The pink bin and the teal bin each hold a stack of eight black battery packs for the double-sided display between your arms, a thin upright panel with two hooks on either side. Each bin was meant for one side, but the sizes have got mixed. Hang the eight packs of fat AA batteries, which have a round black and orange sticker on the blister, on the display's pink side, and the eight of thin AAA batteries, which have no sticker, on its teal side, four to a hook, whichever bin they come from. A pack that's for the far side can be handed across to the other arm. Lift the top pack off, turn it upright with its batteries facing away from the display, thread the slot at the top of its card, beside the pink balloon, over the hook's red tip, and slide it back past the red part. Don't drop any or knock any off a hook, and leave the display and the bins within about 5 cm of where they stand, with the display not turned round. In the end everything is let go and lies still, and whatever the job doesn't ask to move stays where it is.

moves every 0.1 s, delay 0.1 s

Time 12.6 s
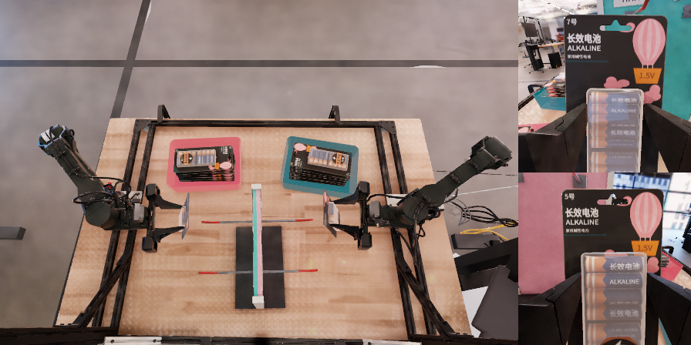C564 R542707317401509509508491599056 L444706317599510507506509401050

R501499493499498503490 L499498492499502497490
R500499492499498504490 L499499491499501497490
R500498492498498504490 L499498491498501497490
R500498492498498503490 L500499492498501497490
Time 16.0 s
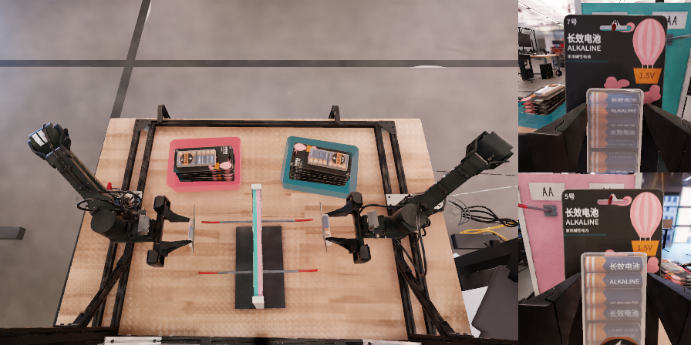C564 R536701306400497500500498600056 L452701307600499502502502400050

R497496498499500499490 L502498500
R499497499
hold
hold
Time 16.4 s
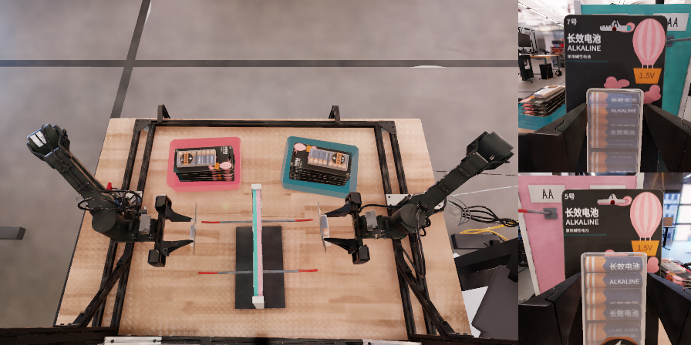C564 R535700306400498500500498600056 L453700307600499502502502400050

hold
hold
R498501500 L502500500
R495501501 L504500500
R494500501 L505501500
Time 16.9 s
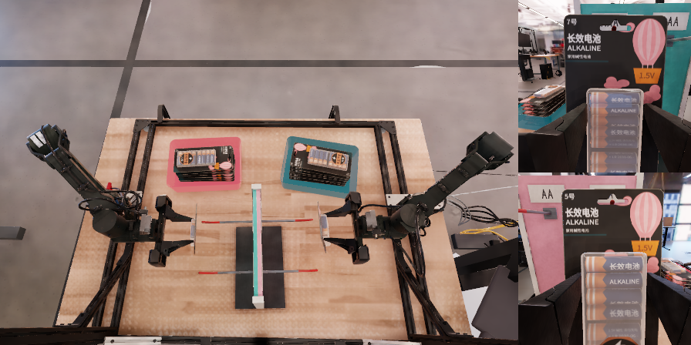C564 R535700306400498500500499600056 L453700307600499502502502400050

R494500500501500500490 L505500500
R497500500 L503500500
R497500499 L503500500
R496501500 L504500500
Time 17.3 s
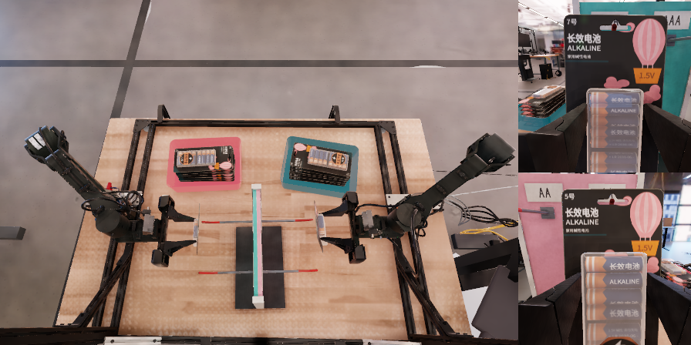C564 R532700306400498500500498600056 L455701307600499502502502400050

R496500500 L504500500
R496500500 L504500500
R496501500 L504501500
R497501499 L503501500
